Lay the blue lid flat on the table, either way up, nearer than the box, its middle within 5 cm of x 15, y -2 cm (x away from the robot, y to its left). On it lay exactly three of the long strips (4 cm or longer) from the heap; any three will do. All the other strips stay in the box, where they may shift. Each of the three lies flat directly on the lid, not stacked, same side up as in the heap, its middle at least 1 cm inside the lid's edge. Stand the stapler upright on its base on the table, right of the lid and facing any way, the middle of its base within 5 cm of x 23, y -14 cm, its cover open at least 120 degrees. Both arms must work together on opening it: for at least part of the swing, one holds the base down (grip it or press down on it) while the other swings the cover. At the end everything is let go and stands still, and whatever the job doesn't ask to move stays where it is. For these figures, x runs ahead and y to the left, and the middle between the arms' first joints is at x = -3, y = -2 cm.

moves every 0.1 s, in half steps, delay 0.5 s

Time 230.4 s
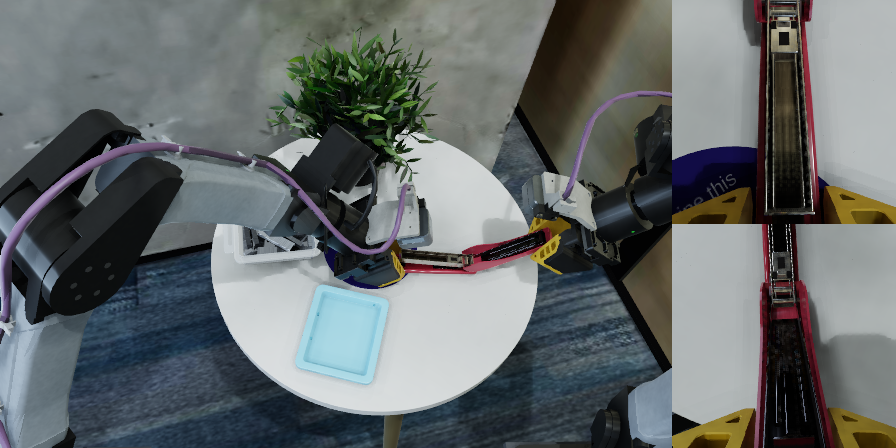C558 R561665346438578506506498600026 L522679346570572493495496400027

R510522486492496490500 L497502497
R510520486492496490500 L499500496
R510520486492496490500 L498500494
R510518486492496490500 L498500494
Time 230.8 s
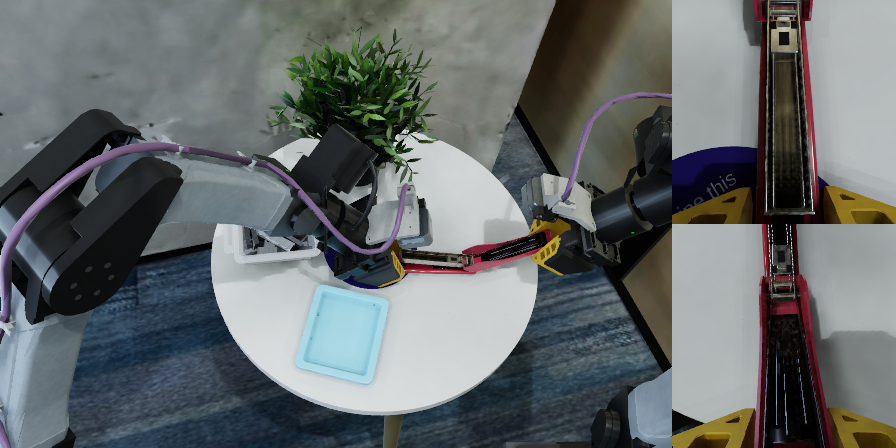C558 R561666346439579506506498600026 L522679346570572493495496400027

R510518486492498490500 L498502494
R508518487492498490517 L498500494498502501514
R508518487492498490517 L498502494498502501509
R509516484490498491510 L497500497
R508516480489498491500
R508516478489498491500
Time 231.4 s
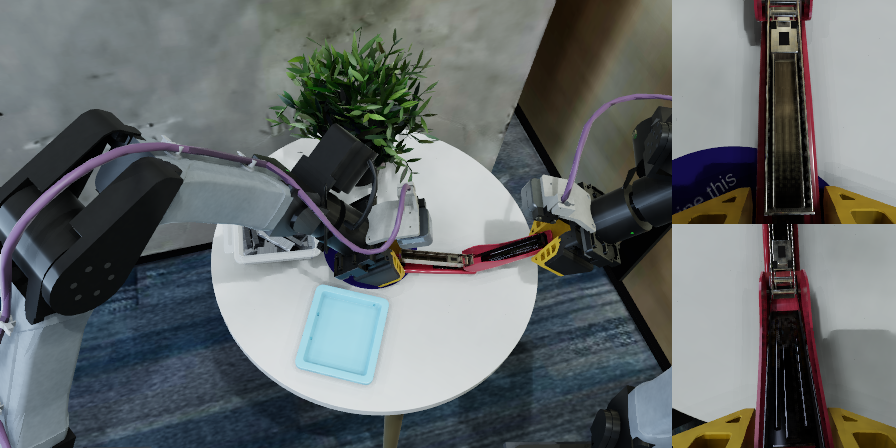C558 R562666346439579505506498600025 L522679346570572493495496400027

R508514478489498491500
R508514478489498491500
R508514478489498491500
R508514478489498491500
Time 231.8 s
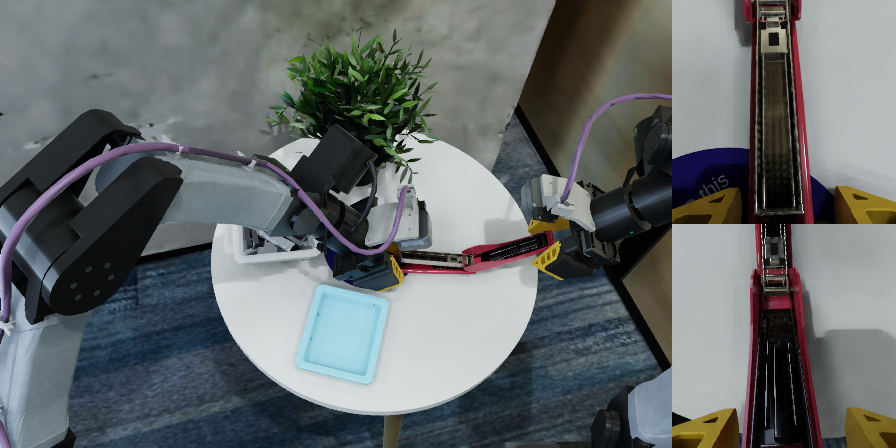C558 R562667347439579507506496600042 L522679345570571492492496400036

R523486482490498491500 L501478504501498497500
R542456486494498489500 L504454507506498494500
R552440485494498489500 L507442508508498491500
R561432480492500488500 L510432511511498488500
R556446466485504488500 L492414515513506496500
R553458457483510487500 L475396519513516502500
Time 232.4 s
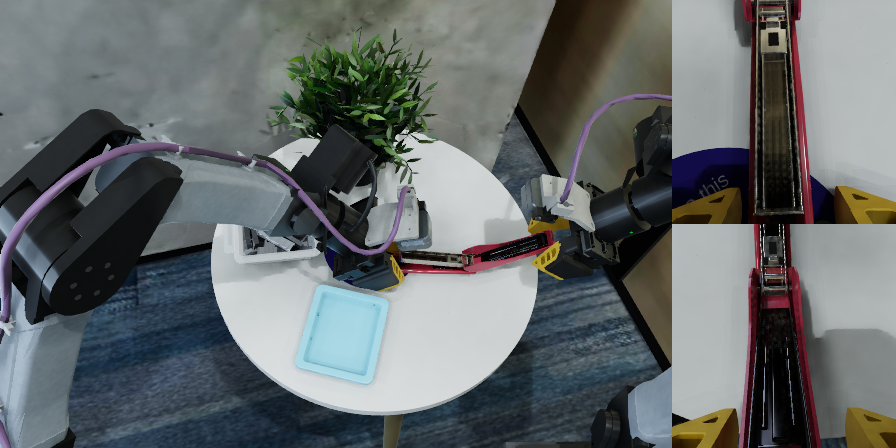C558 R562667347440579507505495600042 L522679345570571492492496400036

R540470455481508487500 L482396523516518499500
R542484456480514486500 L470394537523524499500
R548496461482522483500 L455404534523530501500
R544498462482522483500 L464418531521528499500
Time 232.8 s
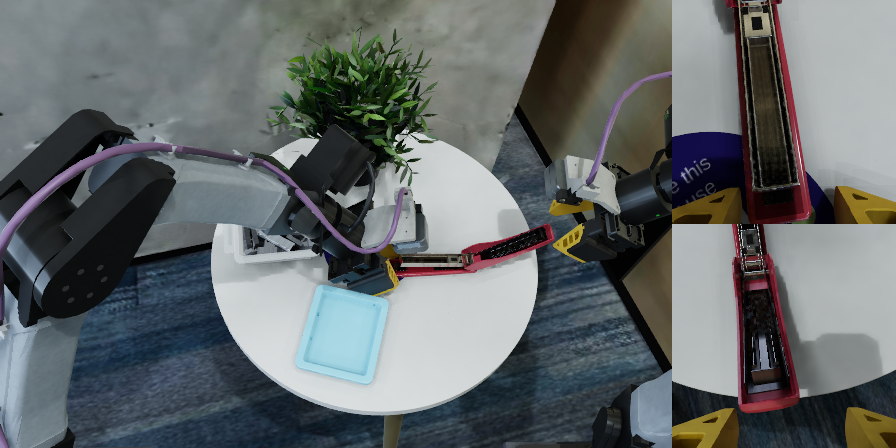C558 R569660350441580511507491599042 L519679342567574489492492401036

R544504462481526481500 L455426534522530497500
R544512462479528482500 L449434536524534496500
R545516464481528481500 L450438538526532495500
R538510470484522484500 L444442542528534497500
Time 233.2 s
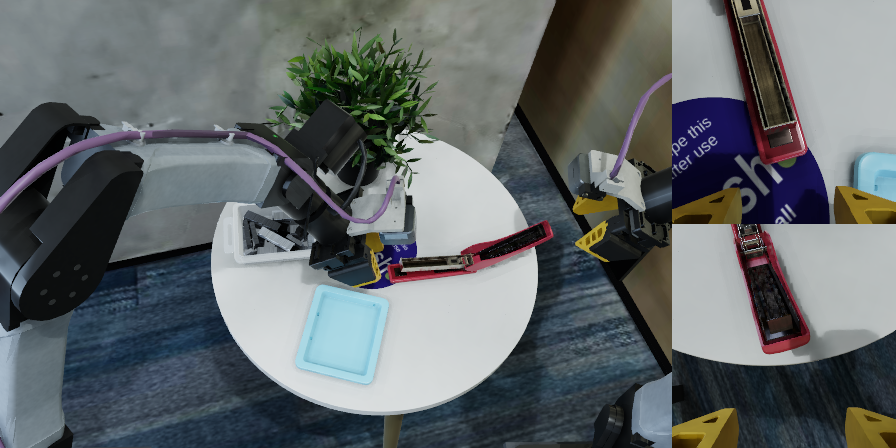C558 R574658349443581513513493599042 L512673342559579483486490402036

R526504477489514485500 L439448544529536499500
R518500479490508489500 L443452543529536499500
R516498478490506489500 L444460546527532499500
R513498477490504489500 L451468542525530500500
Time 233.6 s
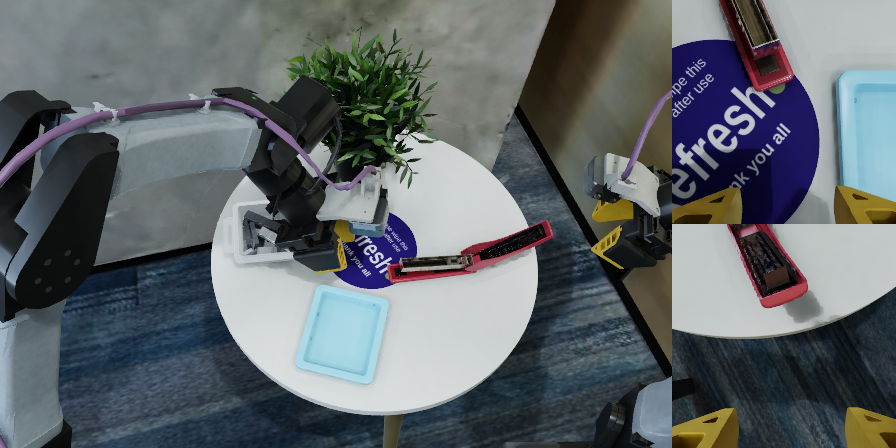C558 R580659347448584515524497597042 L501670345550583477474489404036

R513498477490504491500 L458474537523528501500
R513498477490504491500 L468478536521524499500
R513498477490504491500 L482480534518518498500
R513498477490504491500 L492490532518512496500
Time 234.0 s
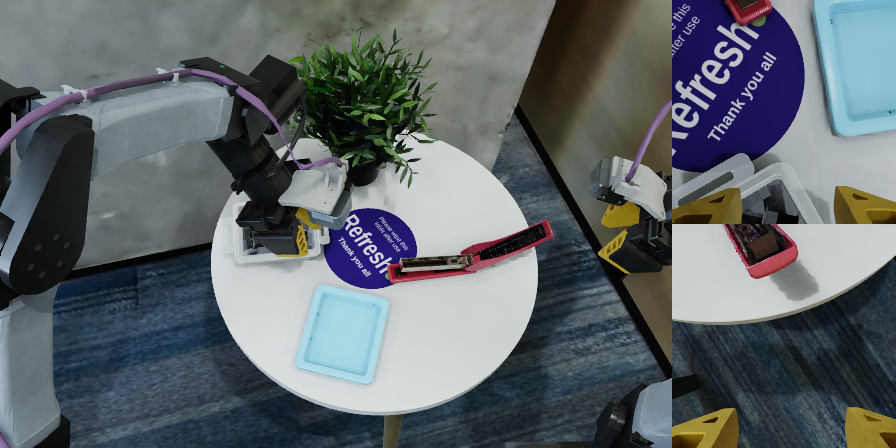C558 R582660346450585516529498596042 L490667348544586474461492408036

R513498477490504491500 L498498532516510497500
R513498477490504491500 L501504534515506495500
R509498478491504492500 L501508534513506496500
R504498480492504494500 L500512532513504496500
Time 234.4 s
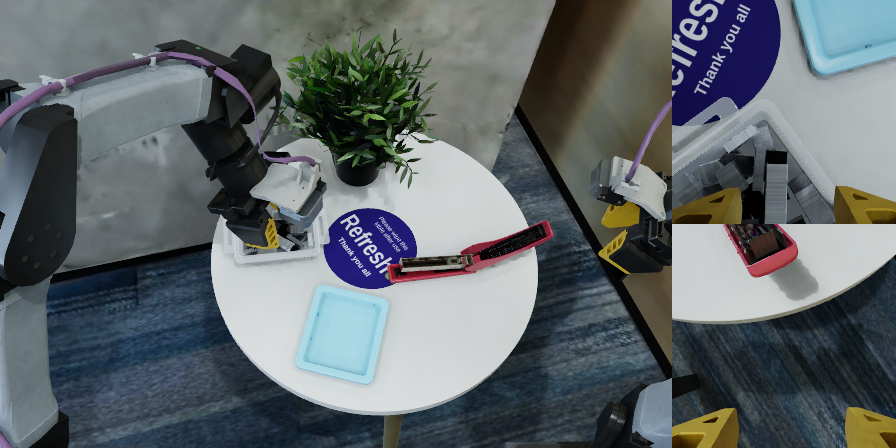C558 R582660346451585516529498596042 L481666350538588473451494413036

R501500483491502499500 L500516532513504496500
R497500484492502501500 L500518532513504496500
R497500486492500501500 L504512537515502495500
R496500487492500501500 L506508538515502495500
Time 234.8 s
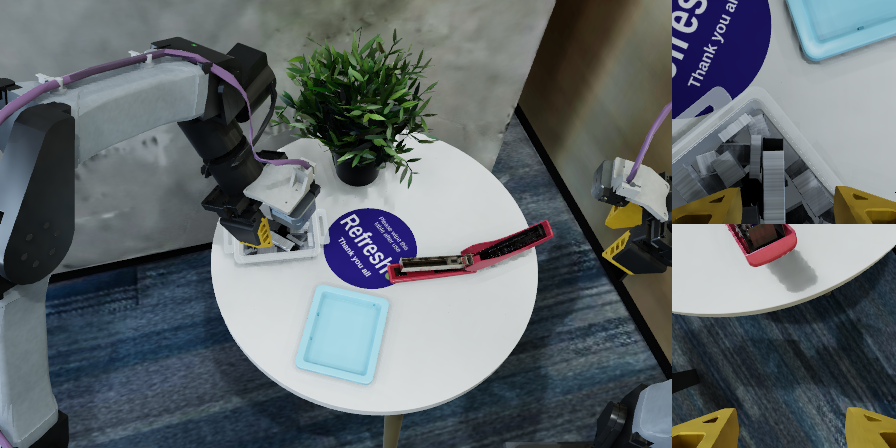C558 R583660346453587517530498595042 L480666350537589473447496415036

R496500487492500503500 L508502537516502492500
R496500487492500503500 L511502539516502492500
R496500487492500503500 L510502537516500492500
R496500487492500503500 L511500539516500492500
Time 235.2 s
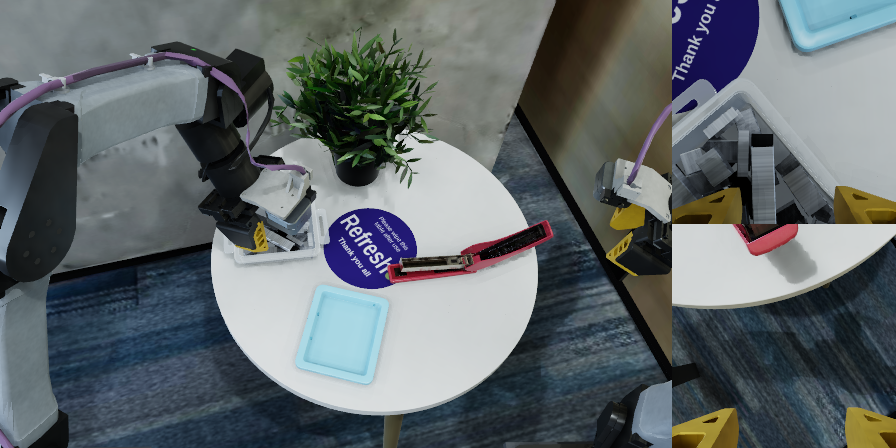C558 R584660345455588517531497595042 L478668349535589471446494416036

R496500487492500503500 L510500537515500493500
R496500487492500503500 L511498539516500492500
R496500489494500502500 L511498539516500492500
R497500491 L511498539516500492500
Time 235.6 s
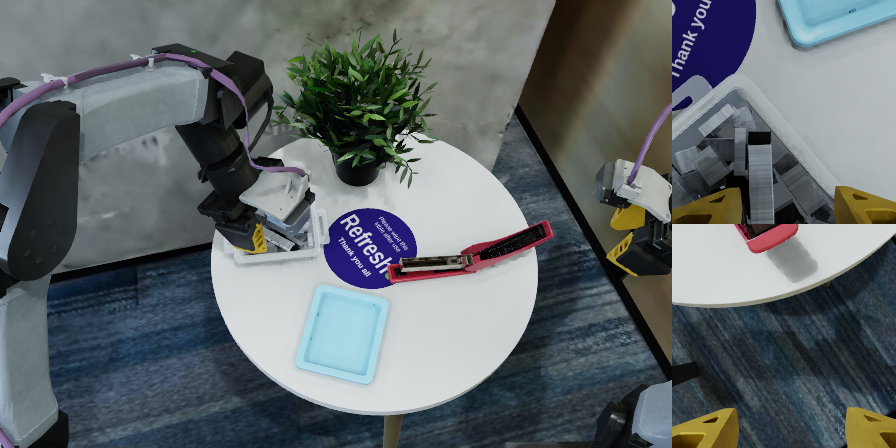C558 R584660345456588516531498595042 L478669349535589471446494416036

R498500494 L511498539515500493500
L511498539515500493500
L510498535515500493500
L512496534515502493500
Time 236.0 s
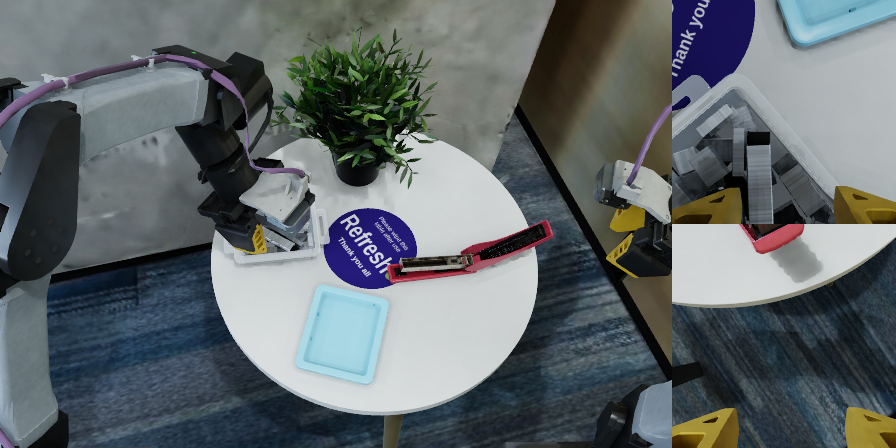C558 R584660344455588515531499595042 L478669349535589471446494416036

L511496532515502493500
L510496530513502494500
L510496530513500494500
L510496530513500494500
